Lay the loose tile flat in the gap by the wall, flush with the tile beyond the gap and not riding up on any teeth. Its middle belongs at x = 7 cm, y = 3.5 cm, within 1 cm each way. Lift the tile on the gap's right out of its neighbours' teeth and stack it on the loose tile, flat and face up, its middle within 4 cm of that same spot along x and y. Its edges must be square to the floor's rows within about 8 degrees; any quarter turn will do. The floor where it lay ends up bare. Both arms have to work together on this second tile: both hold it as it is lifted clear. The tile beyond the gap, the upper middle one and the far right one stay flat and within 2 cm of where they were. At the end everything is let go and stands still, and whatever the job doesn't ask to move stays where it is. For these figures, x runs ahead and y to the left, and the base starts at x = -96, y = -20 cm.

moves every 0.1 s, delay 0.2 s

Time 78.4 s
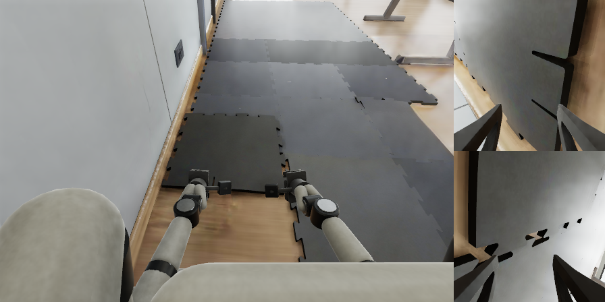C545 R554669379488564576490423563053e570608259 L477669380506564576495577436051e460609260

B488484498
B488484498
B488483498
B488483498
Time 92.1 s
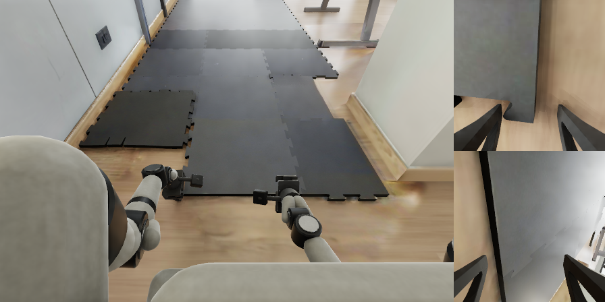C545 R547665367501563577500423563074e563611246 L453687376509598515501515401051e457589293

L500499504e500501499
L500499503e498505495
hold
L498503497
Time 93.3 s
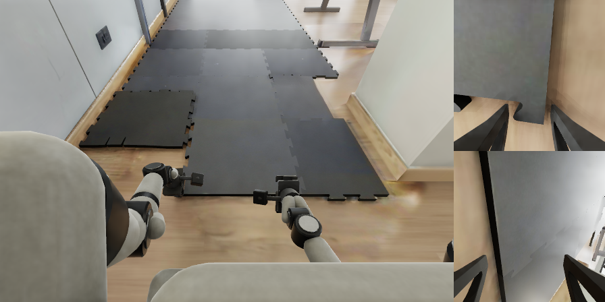C545 R547665367501563577500423563074e563611246 L453687377509598516500516401017e458588294

L500500502502500501486
L499500503502500501486
L499500503501500500486
L499500502
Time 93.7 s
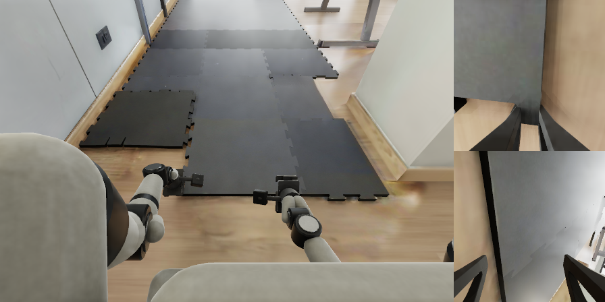C545 R547665367501563577500423563074e563611246 L454687377509598516500516401015e458588294

L498499503e500503498
L499500502
L498500502
L498500502
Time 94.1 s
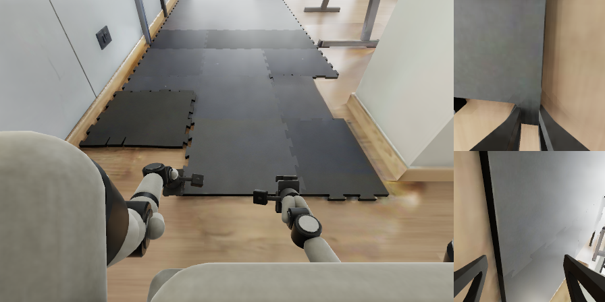C545 R547665367501563577500423563074e563611246 L454687377510598516499516401015e458588294

L498499502
L498500502
L499500502
hold
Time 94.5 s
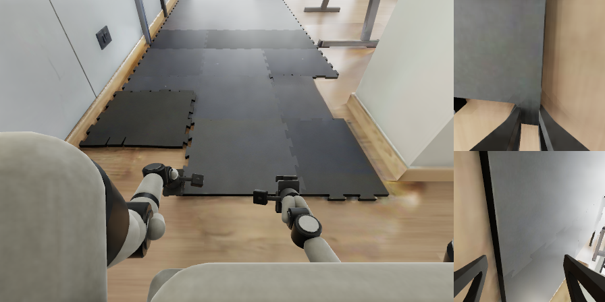C545 R547665367501563577500423563074e563611246 L454687377509598516500516401015e458588294

L499499503
L499500502
L499499503
L499500502
L499497501
L499494501
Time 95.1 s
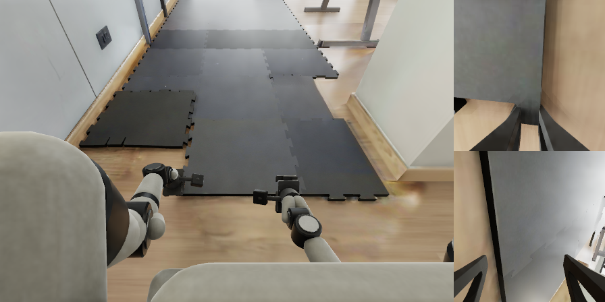C545 R547665367501563577500423563074e563611246 L454687377510598516499516401015e458589293

L499491502
L498490501
L499488502
L499488503
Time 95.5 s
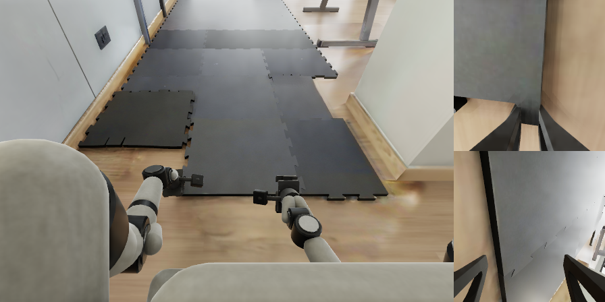C545 R547665367501563577500423563074e563611246 L453685376509598517501517401015e456593288

L499487504
L499487504
L500486504
L500486504
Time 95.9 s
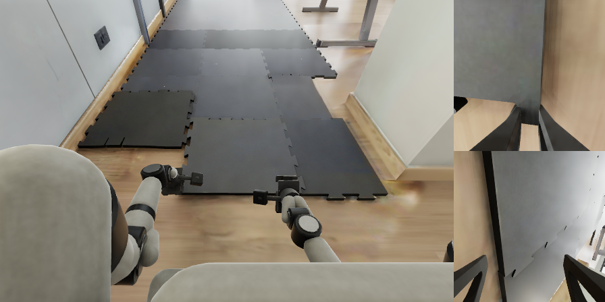C545 R547665367501563577500423563074e563611246 L453683376509598517500517401015e455595286

L500485504
L500484505
L500483505
L500482505
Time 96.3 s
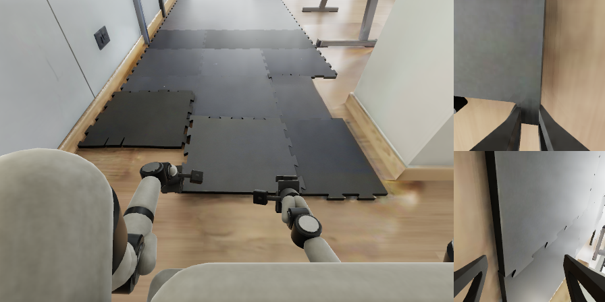C545 R547665367501563577500423563074e563611246 L454679376509598516500517401015e454596283

L501482505
L501482506
L500482506
L500481506
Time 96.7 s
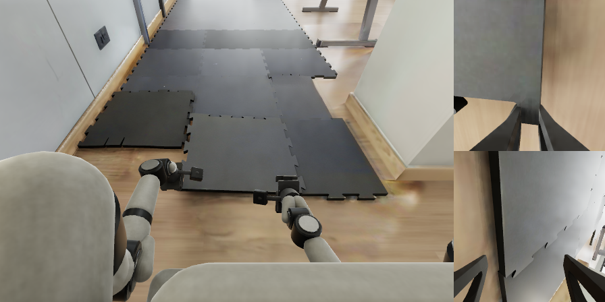C545 R547665367501563577500423563074e563611246 L454676376509598516499516401015e453597281

L500480506
L499480507
L499480507
L499480507
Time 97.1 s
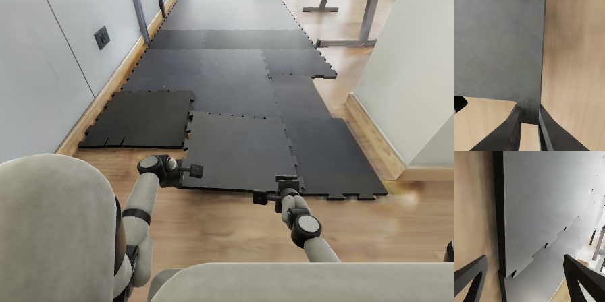C545 R547665367501563577500423563074e563611246 L454672376509598516499516401015e453598280

L498479507
L498479507
L497481507
L497484507
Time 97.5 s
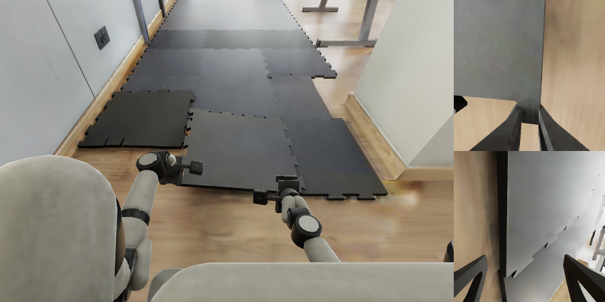C545 R547665368501563577500423563074e563611246 L455668376509598515499516401015e452598279

L497485508
L496485508
L496485508
L496484508
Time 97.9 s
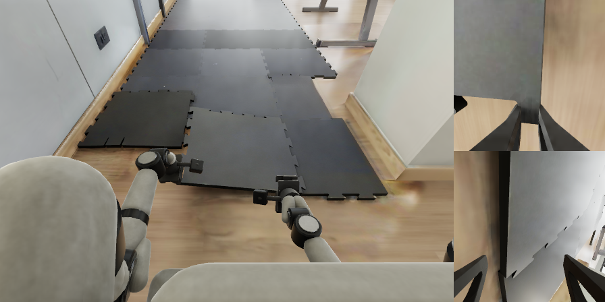C545 R547665368501563577500423563074e563611246 L455667376510598515499515401015e452598279

L496485508
L496486508
L496487508
L496487508
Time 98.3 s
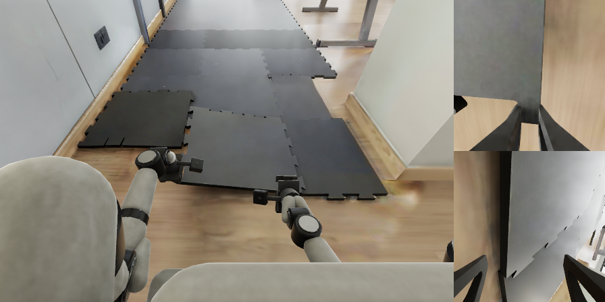C545 R547665368501563577500423563074e563611246 L455666376510598515499515401015e452598279

L496487508
L496487508
L496487508
L496487508
L496487508
L496487508
L496487508
L496487508
L496490507
L496491507
L496492507
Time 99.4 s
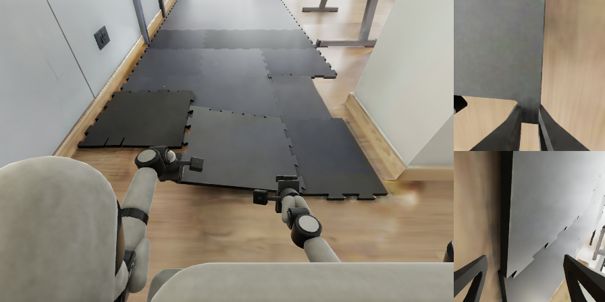C545 R547665368501563577500423563074e563611246 L455665376510598515499515401015e451598279

L496494506
L496495505
L497495505
L497496505
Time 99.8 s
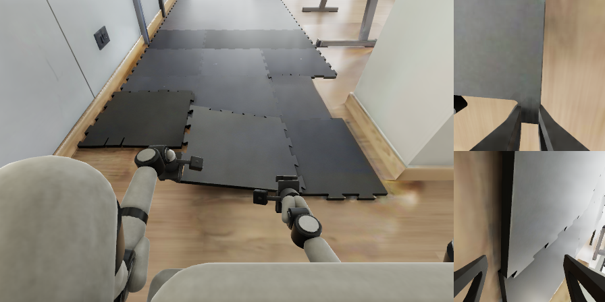C545 R547665367501563577500423563074e563611246 L455664377510598515499515401015e451598279

L497496505
L497497504
L498497503
L498498503
L498498503
L498499502
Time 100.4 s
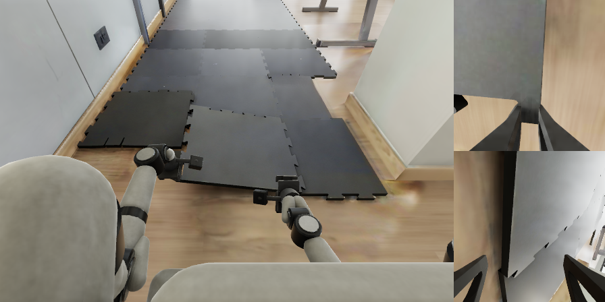C545 R547666367501564577500423564074e565611248 L455664377510598515499515401014e451598279

L499499502
L499499502
L498499502
L499499502
L498499502
L499499502
L499499502
R496501503500499501500e504499504 L498499502
R487502508502498503500e512496515 L498499502
R480505512504497505500e522491527 L499499502
R486508512504498503500e529486536 L499499502
R506513509503500498500e531482537 L499499502
R520512506502501495500e528482532 L499499502
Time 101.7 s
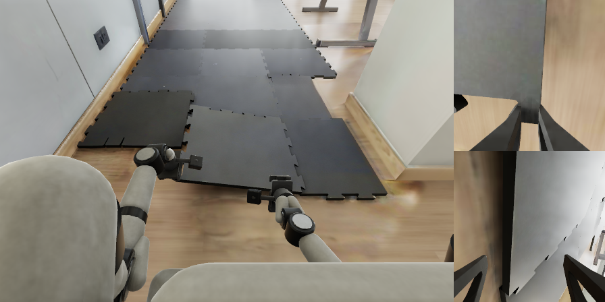C545 R540668370495561579503421561074e569608254 L455664377510598515500515401014e451598279

R522507504501502495500e519486521 L499499502
R513501503501501497500e509493510 L499499502
R502499502 L499499502
L499499502
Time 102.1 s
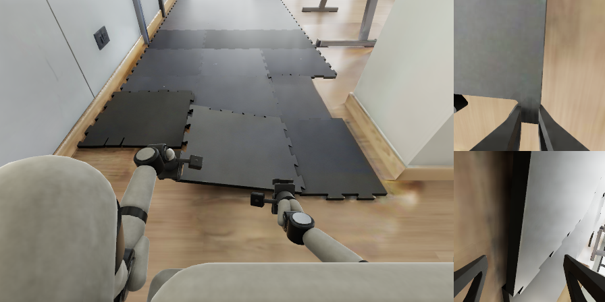C545 R547672371500560580500420560074e577603262 L455664377510598515500515401014e451598279

R498501500 L499499502
L499499502
L499499502
L499499502
L499499502
L499499502
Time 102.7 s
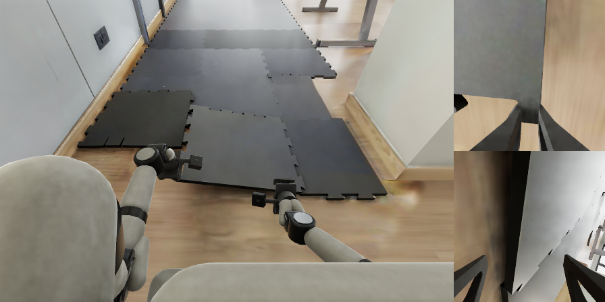C545 R546672371500560580500420560074e578603263 L455663377510598515500515401014e451598279

L499499502
L499499502
L499499502
L499499502
L499499502
R500504501500500500479 L499499502
R500508503500500500479 L499499502
R499510504501500500488 L499499502
R500508506 L499499502
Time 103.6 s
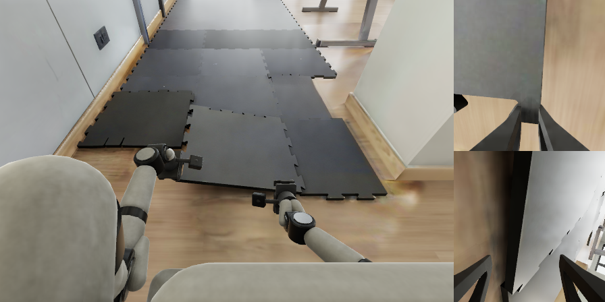C545 R546674371500560580499420560051e577603264 L454663377510598515500515401014e451598279

R503506507 L499499502
R502506507 L499499502
R502505508502500500500 L499499502
R501504507503500500500 L499499502
